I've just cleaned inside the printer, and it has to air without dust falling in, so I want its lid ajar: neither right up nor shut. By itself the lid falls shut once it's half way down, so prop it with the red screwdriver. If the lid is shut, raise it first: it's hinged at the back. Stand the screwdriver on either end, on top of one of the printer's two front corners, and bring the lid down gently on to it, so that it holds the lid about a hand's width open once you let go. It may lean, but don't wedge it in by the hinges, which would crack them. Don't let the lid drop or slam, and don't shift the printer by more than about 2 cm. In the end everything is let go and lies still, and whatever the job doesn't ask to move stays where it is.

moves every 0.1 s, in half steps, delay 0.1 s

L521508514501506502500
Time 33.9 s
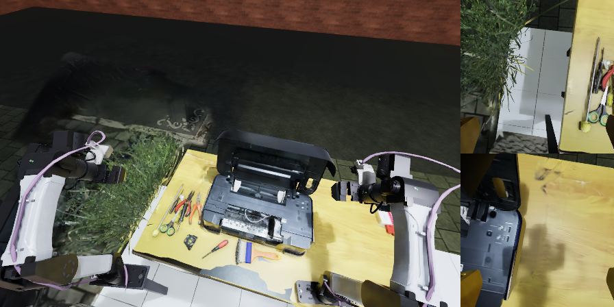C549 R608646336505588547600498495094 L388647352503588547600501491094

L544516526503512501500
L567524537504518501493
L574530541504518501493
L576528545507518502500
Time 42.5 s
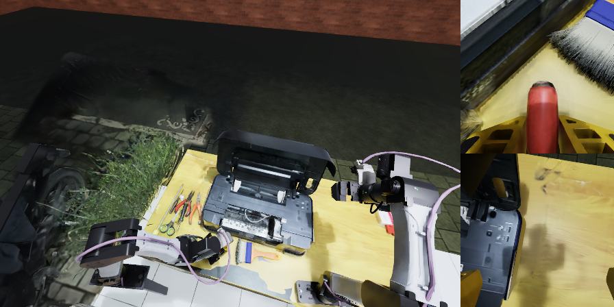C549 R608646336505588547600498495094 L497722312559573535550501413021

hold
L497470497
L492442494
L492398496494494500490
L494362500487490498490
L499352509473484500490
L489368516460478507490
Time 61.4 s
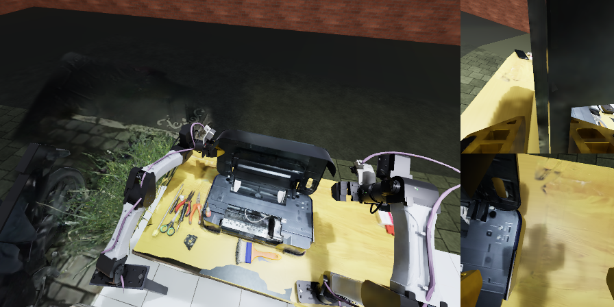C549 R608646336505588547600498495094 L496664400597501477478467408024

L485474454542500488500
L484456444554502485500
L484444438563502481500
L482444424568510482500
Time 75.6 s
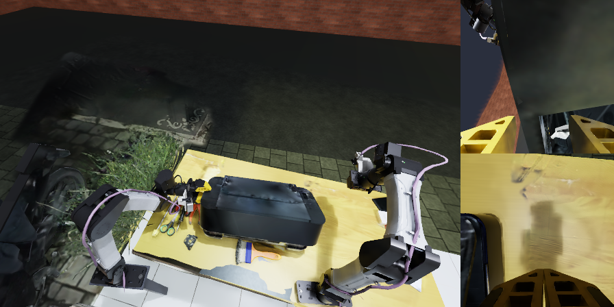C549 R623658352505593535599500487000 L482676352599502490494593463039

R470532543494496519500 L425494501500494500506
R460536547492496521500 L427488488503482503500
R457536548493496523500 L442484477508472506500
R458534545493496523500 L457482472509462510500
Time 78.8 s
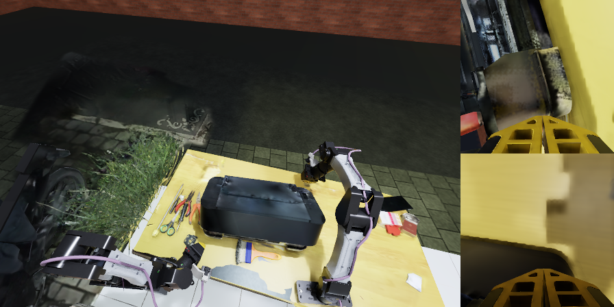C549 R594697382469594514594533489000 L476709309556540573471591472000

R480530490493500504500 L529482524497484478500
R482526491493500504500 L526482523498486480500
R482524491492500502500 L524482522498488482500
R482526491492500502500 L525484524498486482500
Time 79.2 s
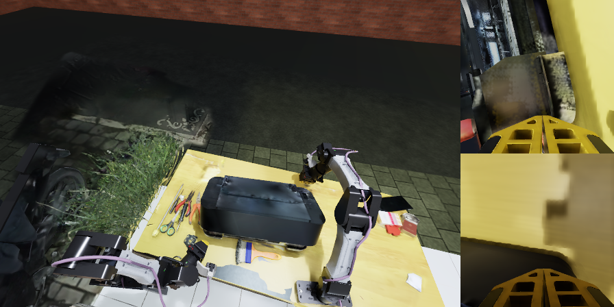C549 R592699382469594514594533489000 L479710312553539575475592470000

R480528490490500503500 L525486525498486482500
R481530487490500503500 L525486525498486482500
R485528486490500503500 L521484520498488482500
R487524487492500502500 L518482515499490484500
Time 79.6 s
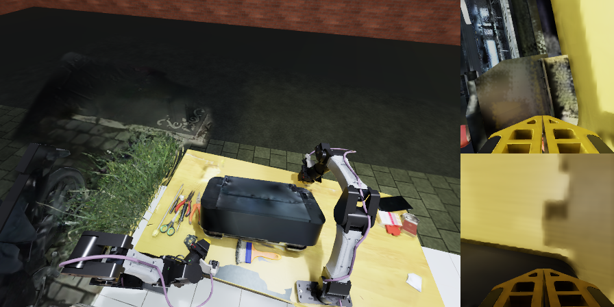C549 R591700382469594514594533489000 L480711314551539576477592468000

R490520489492500502500 L514480512499492484500
R490518489492500502500 L514480512499492484500
R489518487492500502500 L514480512499494485500
R489518487492500502500 L513482513499494485500
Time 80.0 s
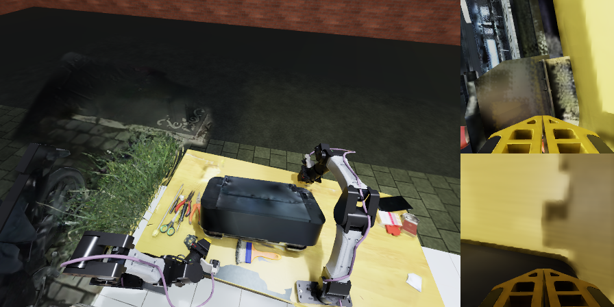C549 R591700382469594514594533489000 L481711314551539577479592468000

R490516489492500502500 L512484511500494487500
R492510494 L508490506499496492500
R497504497 L505494503
R497500497
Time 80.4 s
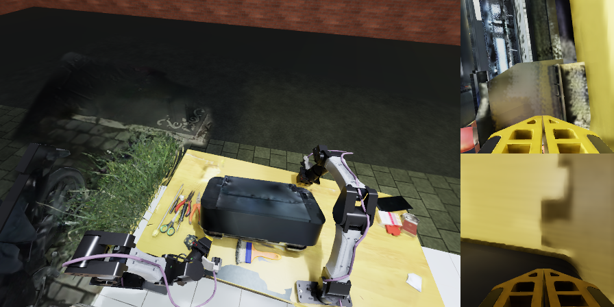C549 R590703381468594511594533488000 L483709316551536578485593467000

R499498496
hold
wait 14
R499496485498500501500 L502500512
R496496468494498502500 L504500526
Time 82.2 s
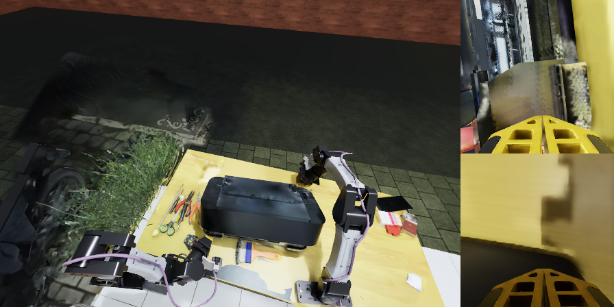C549 R590703380467594510593534487000 L483709316551536578485593467000

R493496460490498501500 L501496529502498499500
R494490462488498502500 L502494520503498497500
R492492450480498504500 L505492509503500497500
R490496438474498504500 L503492510503498495500
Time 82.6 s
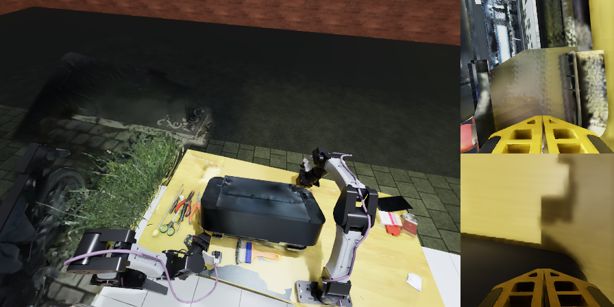C549 R589704378467594508593534487000 L481708321548535580486593467000

R487496427468498504500 L498492513505494496500
R485498415464498505500 L496490514505492496500
R489498409464500505500 L495490518504496494500
R492498404464504505500 L495490523504498494500
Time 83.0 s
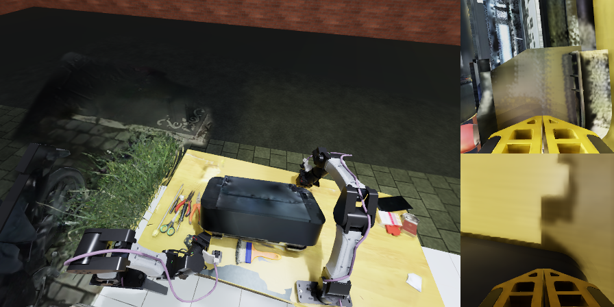C549 R589704378467594509593534488000 L481708321548535581486594468000

R494500397462508506500 L494488525504502494500
R496500390458510505500 L493488530504504492500
R496502384454512507500 L492486534504504492500
R495502375450514508500 L492486539502504493500
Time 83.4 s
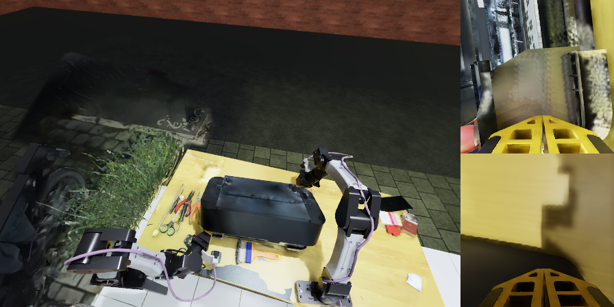C549 R589704379468594514594534490000 L481708321551534579485594469000

R497504368448516509500 L490486541502502493500
R498506366446518507500 L491484545502500493500
R495510369444516508500 L491486543504496492500
R493514368441514507500 L489486544504496492500
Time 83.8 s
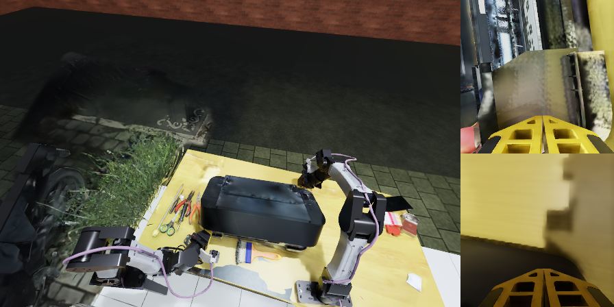C549 R591702377467593519593535488000 L481708322556535575483594469000

R500500500500500500500 L500500500500500500500
L500500500
L498500501
R501502496
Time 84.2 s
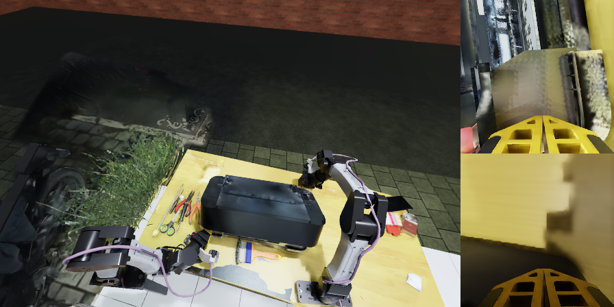C549 R591702377467592520593535488000 L481708322557535574482594469000

R502506480485502501500 L489496512503492501500
R501510466472502503500 L482494523504484501500
R499514452461502504500 L475492531507478502500
R497522440453502505500 L465488541509472501500
R497526421449502504500 L457486550511468503500
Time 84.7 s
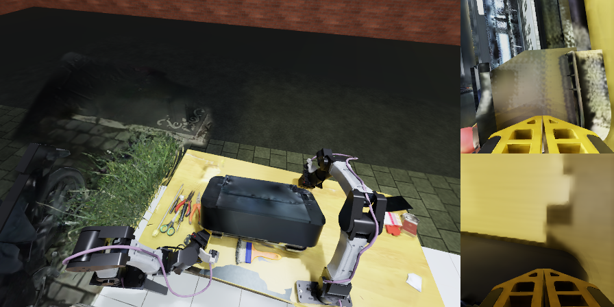C549 R591701376467593515593535486000 L481708322557535575482593469000

R497528402444502503500 L449484557513462502500
R497526400446502503500 L449484557513462502500
R496526386442502502500 L448482561515462501500
R497526375435502502500 L447482564515462501500
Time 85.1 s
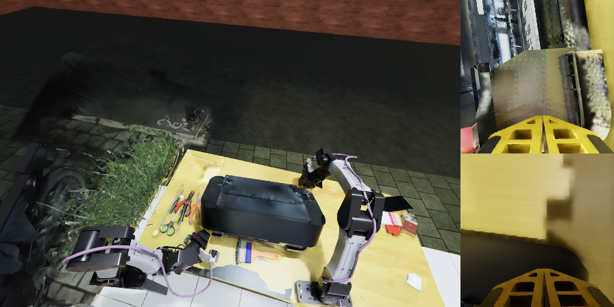C549 R591701376466593512592535485000 L481708322557535575482593469000

R496528365432502503500 L446480566515462501500
R497528362430502504500 L446480566515462501500
R498528358430504504500 L445480569515464499500
R499528355430506504500 L446480572515466499500
R499528355429506502500 L445480570515466499500
R498528358431506501500 L446480568513466500500
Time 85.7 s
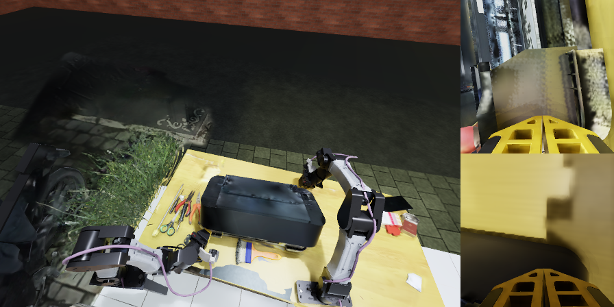C549 R591701376466593511592536485000 L481708323556535575482594470000

R497530356431506501500 L450480565512470498500
R497530356431506501500 L451480562512470498500
R495530356431506501500 L450480560512470498500
R496532354429508502500 L451480562511470496500
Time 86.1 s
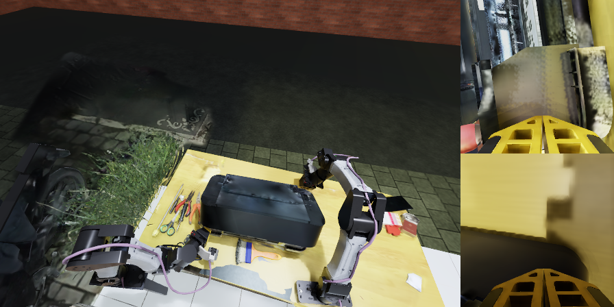C549 R591701375466593512592535484000 L480708324556535575482594470000

R496532354429508502500 L452482560511470496500
R495532354429508502500 L452482560511470496500
R495532356427506503500 L453482557511470496500
R495534356427506503500 L455482557510470497500
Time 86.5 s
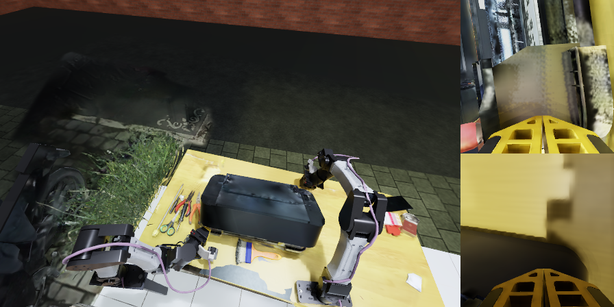C549 R591701375466593513592535484000 L480707325556534575482594471000

R493532357427506503500 L455482557510470497500
R493534357427506503500 L455482557510470497500
R495534356427506503500 L455482557510470497500
R495534356427506503500 L455482557510470497500
R495534356427506503500 L455482557510470497500
R495534356427506503500 L455482557510470497500
R493532357427506503500 L455482557510468497500
R495534356427506503500 L455482557510468499500
R495532356427506503500 L455482557510470497500
R500500500500500500500 L500500500500500500500
hold
L498498501
R501502496 L496498501
R501502496 L496498501
R504504507500500513500 L496498501
R508506518502502525500 L496498501
R511510526506502538500 L496498501
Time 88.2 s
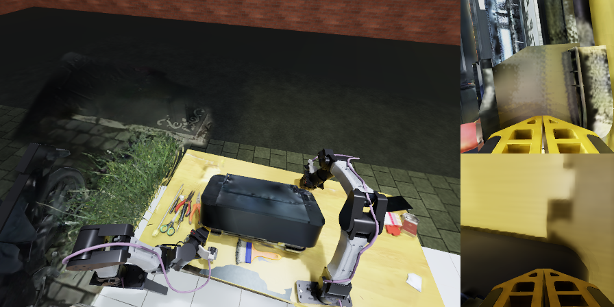C549 R591700375464592513591538484000 L480707325557534575482594471000

R511516532510500545500 L496498501
R502514531516498549500 L496498501
R493508532519496553500
R489506531524496553500
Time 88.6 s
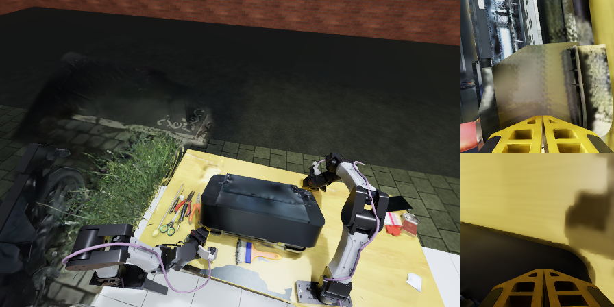C549 R594704376446583513580556479000 L480707325556535575481594471000

R491510530526498555500
R492512526526498555500
R490516522524498555500
R490514516524498555500
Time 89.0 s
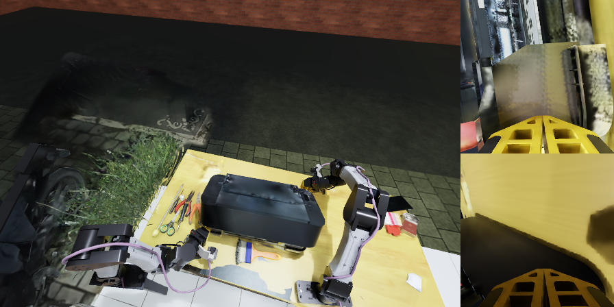C549 R594705378427566519563575482000 L480707325556535575482594471000

R489512512524500555500
R489506506525500557500
R489504497523502558500
R489500491519502544500
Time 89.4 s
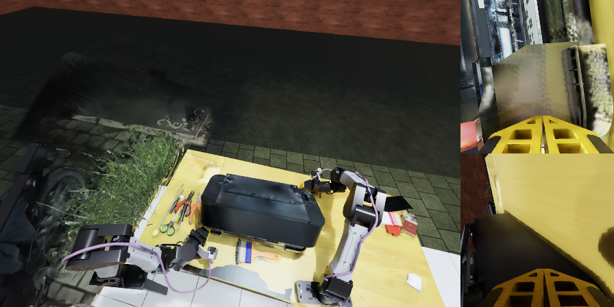C549 R593708378413543523541590487000 L480707325556535575482594470000

R490492489516502530500
R492486488515502520500
R494490489513502515500
R495496485509500510500
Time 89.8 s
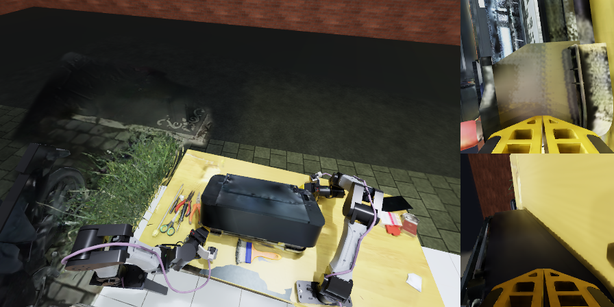C549 R591708376408529526528596492000 L479707325556535575482594471000

R493498477504500507500
R492500475
R494502475
R494504475495496497500
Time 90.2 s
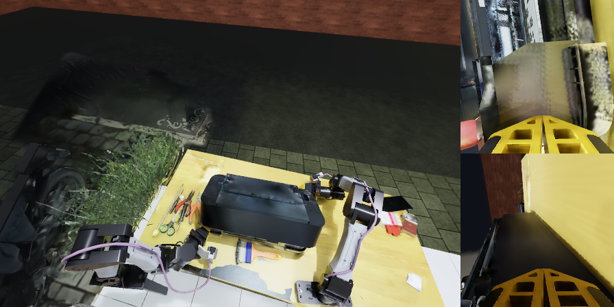C549 R591707377407523529523597496000 L479707325556534575482594471000

R494504475494494496500
R494506475494494496500
R494506475494494496500
R494506475494494496500
R494504475494494496500
R494506475494494496500
R493506471494494496500 L488494514504490499500
R492506469494494496500 L474488530506480500500
R491506465494494496500 L465484541510474499500
R491506461494494496500 L457480550512468498500
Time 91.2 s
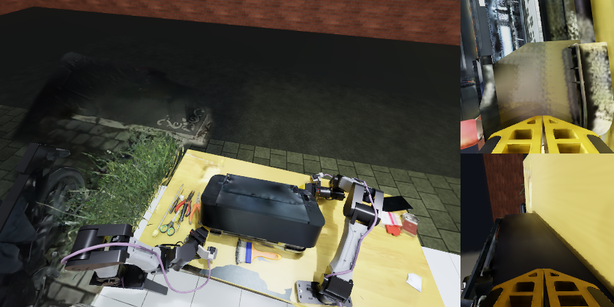C549 R591707377407522530521598496000 L479707325556534576482594471000

R490506463494494494500 L459480549512468498500
R491504461494494494500 L460480551512470498500
R494504456494496494500 L460478553510470499500
R494504456494496494500 L461478555510474499500
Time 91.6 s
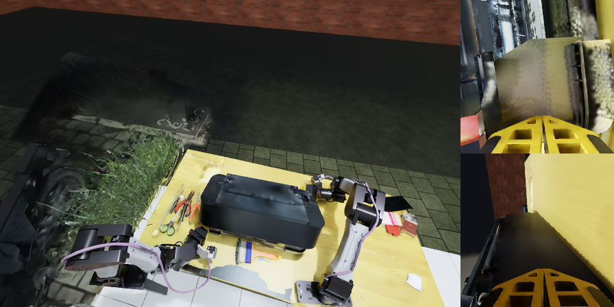C549 R592707375407521532520598496000 L478707326554533577483594471000

R495504458493496492500 L465478554510476499500
R491502461495496491500 L468480550510480497500
R492502463496496493500 L472480549510482497500
R492502463496498493500 L476480548508484498500
